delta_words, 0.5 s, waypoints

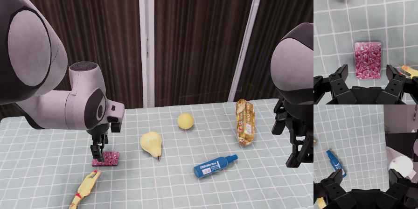R 275 424 356, -2 100 -1, -3 -1 -100, 85. L -182 668 549, 1 100 -1, -1 -1 -100, 70. Camera 718, 0 65 76, 100 0 0

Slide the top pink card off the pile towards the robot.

L right 2 down 13 away 5 ccw 1 tipleft 1 open 1
